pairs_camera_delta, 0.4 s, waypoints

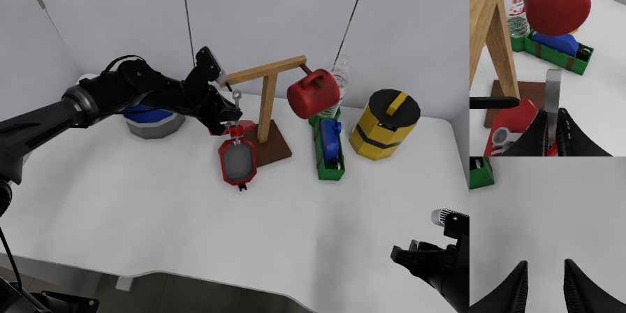R 322 158 505, 20 -8 98, 95 27 -17, 25. L 0 -89 614, 75 12 65, 37 73 -57, 6. Camera 716, 0 -53 -85

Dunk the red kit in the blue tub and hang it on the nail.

R: position x=+0 y=+0 z=+0 rotation rx=-0.1 ry=+0.0 rz=+0.0 grip=+1 | L: position x=-8 y=-5 z=+5 rotation rx=+0.1 ry=-0.1 rz=-0.2 grip=-6
